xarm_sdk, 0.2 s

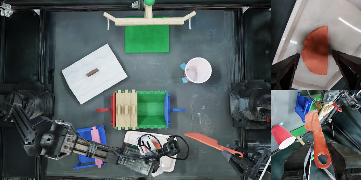R -139 -264 248, 37 73 -57, -36 68 64, 21. L -185 -32 14, 2 -8 -100, -91 -41 2, 63. Camera 5 0 900, 7 2 -100, -1 -100 -2
right.set_servo_cartesian([-139.4, -264.1, 248.4, 131.8, 31.2, 178.0])
right.set_gripper_position(281)
left.set_servo_cartesian([-184.8, -31.7, 14.4, 179.1, -4.3, -65.8])
left.set_gripper_position(842)

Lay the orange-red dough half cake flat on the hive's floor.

right.set_servo_cartesian([-139.3, -263.9, 248.7, 131.7, 31.2, 178.0])
right.set_gripper_position(0)
left.set_servo_cartesian([-184.6, -30.5, 10.4, 179.9, -4.0, -65.9])
left.set_gripper_position(287)
